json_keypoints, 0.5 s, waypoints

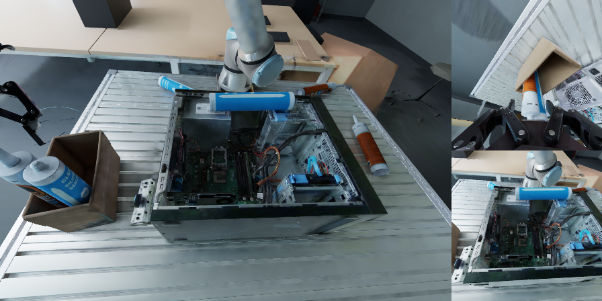R 548 -444 208, 49 47 -73, -69 72 1, 76. Camera 737 -123 486, -60 11 -80, 5 99 10
{"arm": {"points": [489.1, -500.9, 296.3, 581.0, -479.3, 207.9, 514.5, -409.5, 208.4]}}

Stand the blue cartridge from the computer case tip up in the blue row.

{"arm": {"points": [409.4, -499.2, 377.3, 455.2, -497.8, 256.3, 398.9, -421.6, 274.4]}}
